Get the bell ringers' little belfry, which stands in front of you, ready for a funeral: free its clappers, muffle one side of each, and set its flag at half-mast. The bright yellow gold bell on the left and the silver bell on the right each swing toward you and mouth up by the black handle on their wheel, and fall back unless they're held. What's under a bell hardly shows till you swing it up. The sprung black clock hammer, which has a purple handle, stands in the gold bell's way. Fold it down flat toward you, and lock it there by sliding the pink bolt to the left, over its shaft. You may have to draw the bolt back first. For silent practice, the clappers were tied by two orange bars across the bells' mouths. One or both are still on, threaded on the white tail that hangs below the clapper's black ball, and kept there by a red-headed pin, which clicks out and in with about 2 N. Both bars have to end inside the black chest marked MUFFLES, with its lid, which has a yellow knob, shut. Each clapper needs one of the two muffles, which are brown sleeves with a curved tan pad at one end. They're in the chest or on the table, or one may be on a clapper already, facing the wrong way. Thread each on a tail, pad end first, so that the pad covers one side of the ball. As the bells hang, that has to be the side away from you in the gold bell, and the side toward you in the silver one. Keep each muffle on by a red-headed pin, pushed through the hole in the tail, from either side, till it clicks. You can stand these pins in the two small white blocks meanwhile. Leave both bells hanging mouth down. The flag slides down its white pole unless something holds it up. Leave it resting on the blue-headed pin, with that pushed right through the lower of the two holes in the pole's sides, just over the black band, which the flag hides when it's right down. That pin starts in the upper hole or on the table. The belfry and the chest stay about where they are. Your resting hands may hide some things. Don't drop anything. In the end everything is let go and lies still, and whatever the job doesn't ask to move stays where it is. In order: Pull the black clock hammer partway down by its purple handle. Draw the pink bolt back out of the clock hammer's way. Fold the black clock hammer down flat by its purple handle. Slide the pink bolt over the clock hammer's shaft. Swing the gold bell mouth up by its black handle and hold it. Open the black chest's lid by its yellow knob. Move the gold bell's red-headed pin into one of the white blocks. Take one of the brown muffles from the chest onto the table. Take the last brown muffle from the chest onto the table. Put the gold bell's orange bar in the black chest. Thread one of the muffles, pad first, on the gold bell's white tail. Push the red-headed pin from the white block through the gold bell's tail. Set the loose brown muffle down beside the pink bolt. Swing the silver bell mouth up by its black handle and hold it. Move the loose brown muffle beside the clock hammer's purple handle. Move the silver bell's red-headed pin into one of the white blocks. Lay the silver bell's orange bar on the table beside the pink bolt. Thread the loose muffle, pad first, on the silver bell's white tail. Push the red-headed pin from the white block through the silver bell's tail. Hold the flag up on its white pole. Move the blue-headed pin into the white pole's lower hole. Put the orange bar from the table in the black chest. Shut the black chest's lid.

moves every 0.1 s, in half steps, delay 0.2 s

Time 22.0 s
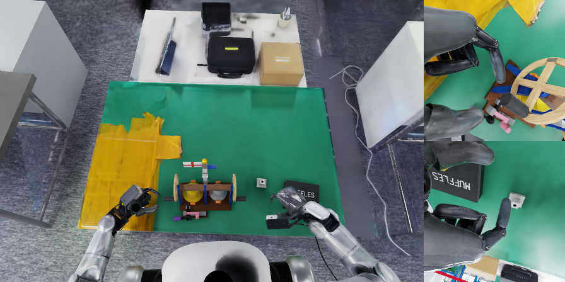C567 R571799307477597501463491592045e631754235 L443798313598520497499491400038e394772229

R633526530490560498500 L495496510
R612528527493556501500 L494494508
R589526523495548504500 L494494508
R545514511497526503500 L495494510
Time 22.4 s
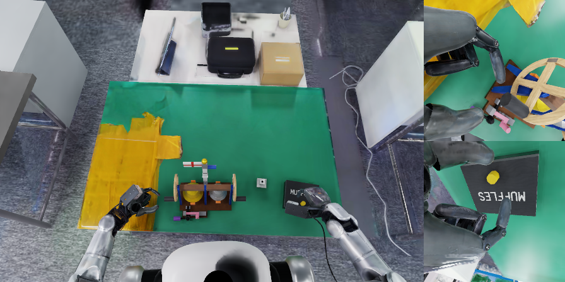C567 R599805314478598503507499600045e634751229 L443798313598520497499491400038e394772229

R514504504498508501500 L494496508
L494496508
L494496508
L494496508
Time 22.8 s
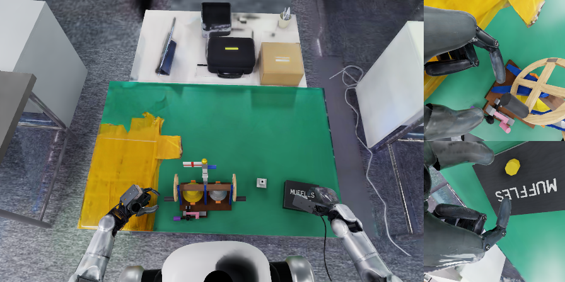C567 R603807315478597503514500599045e633752228 L443798313598520497499491400038e394772229

L494496508
L495496507
L498498504
hold
hold
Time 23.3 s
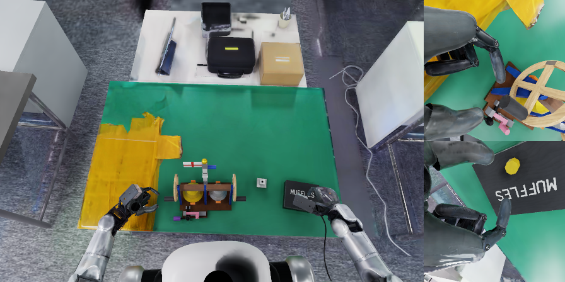C567 R603806315477597503514500599045e633752228 L442798314598520498500491400038e394772229

R499514498 L515502502
R497530497 L533504501
R493544495500498500500 L544506499
R490546495 L544508499
R490542498 L537506500
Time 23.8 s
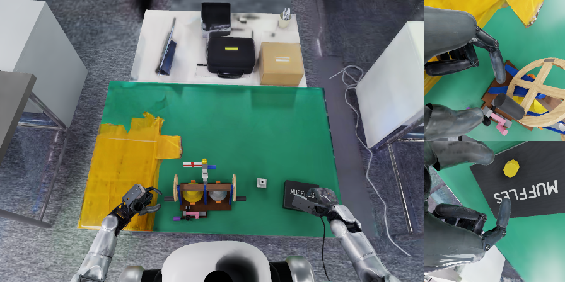C567 R603811315478597504514499599045e631754229 L447799314598520499501491400038e396773229

R490536498 L531502499
R492530499 L517500501
R492528499 L507500499
R496516501 L501500502500502500460
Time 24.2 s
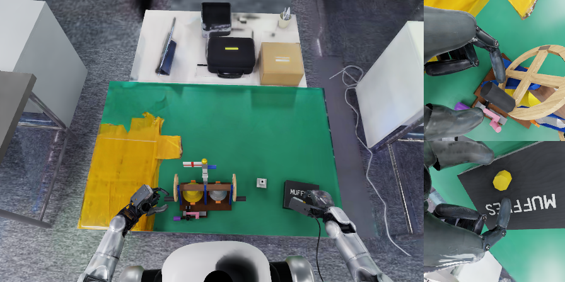C567 R601819314478597503514500599045e628758229 L453800314598520499500491400038e399774229

R497506500 L503500500500502500460
L502498499500502500484
L502498499500500500484
L502498499500500500484
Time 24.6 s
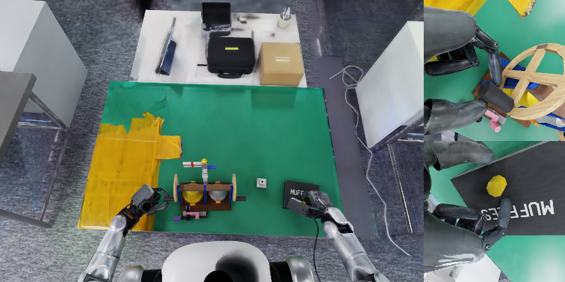C567 R601821314477597503514500599045e627759230 L453800314598520498500491400020e400775230

R499500498500500500460
R500500500500500500460
R500500500499500498486
R500500500499500498486
